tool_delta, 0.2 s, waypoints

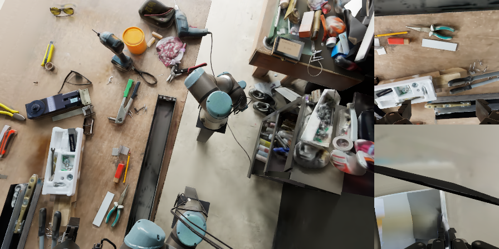R 453 1887 675, 0 100 8, -2 -8 100, 8. L -363 677 -219, -44 89 8, -22 -2 -98, 88. Camera 1942, 0 98 20, 100 0 0

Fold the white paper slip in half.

R505496503501501500513
